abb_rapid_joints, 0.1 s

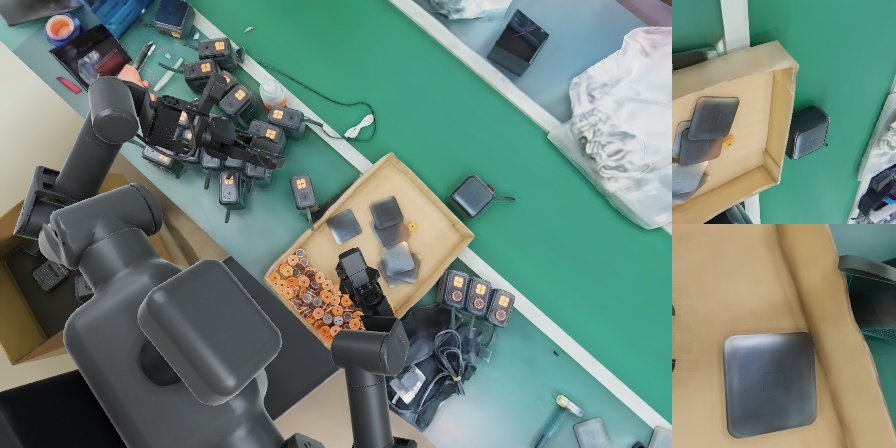R joints -13 -38 48 -131 5 65 45, 299 -15 51, 8 53 -84, 99 -17 -2, 25. L joints 31 22 51 -141 84 81 -10, 297 259 227, 62 -59 -51, -23 -76 60, 46. Camera 229 -59 1209, 8 12 -99, 81 -58 0
T_ROB_R: MoveAbsJ [-12.6,-38.2,48.3,-131.1,4.9,64.6,45.3], vmax, fine, tool0;
T_ROB_R: g_MoveTo 25.1;
T_ROB_L: MoveAbsJ [31.0,22.5,51.2,-140.8,83.9,81.2,-9.9], vmax, fine, tool0;
T_ROB_L: g_MoveTo 46.1;

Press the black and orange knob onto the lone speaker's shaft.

T_ROB_R: MoveAbsJ [-7.6,-40.2,39.0,-135.1,-0.3,60.2,46.8], vmax, fine, tool0;
T_ROB_R: g_MoveTo 12.2;
T_ROB_L: MoveAbsJ [28.3,26.0,46.8,-132.4,97.4,80.4,-0.8], vmax, fine, tool0;
T_ROB_L: g_MoveTo 45.3;
